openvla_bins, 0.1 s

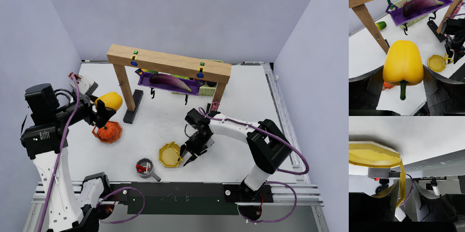R 40 193 906, -40 75 53, 68 63 -37, 29. L -226 -36 695, 59 -45 67, 77 56 -30, 68. Camera 944, 1 -51 -86

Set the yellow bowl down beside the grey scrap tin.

129 126 126 128 127 128 84 128 128 128 128 128 128 75
